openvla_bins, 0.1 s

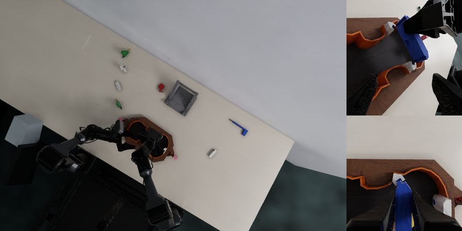R -102 131 1209, 22 -21 95, 82 56 -7, 21. L -227 141 1207, 84 26 48, 21 66 -72, 80. Camera 1314, -1 -8 -100

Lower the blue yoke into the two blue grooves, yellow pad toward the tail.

128 128 128 128 128 128 0 128 128 128 128 128 128 205
